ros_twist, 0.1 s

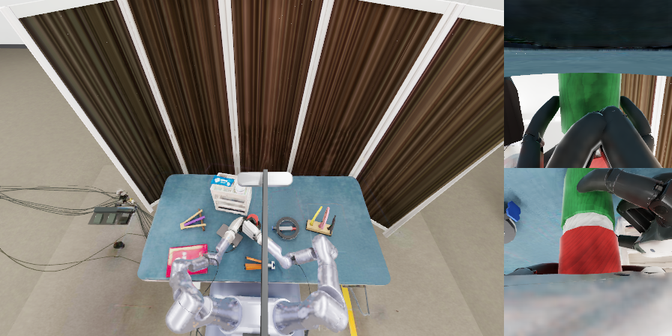R 453 28 131, 69 -16 -71, 24 97 2, 61, tips -17 89 125, -32 135 145, -31 74 86, -43 74 67, -58 71 57. L 454 36 50, 2 -98 -17, 100 2 0, 63, tips 24 87 129, 45 136 145, 34 77 77, 47 83 63, 62 81 51. Camera -63 18 1289, 62 2 -79, 3 -100 0

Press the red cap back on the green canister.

right_twist: {linear: {x: -0.002, y: -0.006, z: -0.013}, angular: {x: -0.05, y: -0.04, z: 0.26}}
right_gripper: {position: 0.016}
right_thumb: {thumb_x: 0.000, thumb_y: 0.000, thumb_z: 0.000}
right_index: {index_x: 0.000, index_y: 0.000, index_z: 0.000}
right_middle: {middle_x: 0.000, middle_y: 0.000, middle_z: 0.000}
right_ring: {ring_x: 0.000, ring_y: 0.000, ring_z: 0.000}
right_little: {little_x: 0.000, little_y: 0.000, little_z: 0.000}
left_twist: {linear: {x: 0.000, y: 0.000, z: 0.000}, angular: {x: 0.02, y: -0.01, z: -0.02}}
left_gripper: {position: 0.018}
left_thumb: {thumb_x: 0.000, thumb_y: 0.000, thumb_z: 0.000}
left_index: {index_x: 0.000, index_y: 0.000, index_z: 0.000}
left_middle: {middle_x: 0.000, middle_y: 0.000, middle_z: 0.000}
left_ring: {ring_x: 0.000, ring_y: 0.000, ring_z: 0.000}
left_little: {little_x: 0.000, little_y: 0.000, little_z: 0.000}
